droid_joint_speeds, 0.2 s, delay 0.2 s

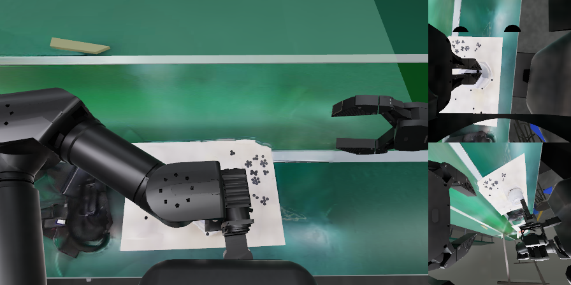R joints 23 -81 -26 -98 -13 -65 51, 370 -246 303, 23 83 -50, 27 44 86, 108. L joints -96 21 -98 -140 1 36 -84, 188 -19 143, 0 0 -100, -9 100 0, 9. Camera 153 2 762, 37 0 -93, 0 -100 0

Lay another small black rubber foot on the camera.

[0.00, 0.00, 0.00, 0.00, 0.00, 0.00, 0.00, 0.00, 0.00, 0.01, -0.01, 0.03, 0.00, -0.04, 0.01, 0.96]
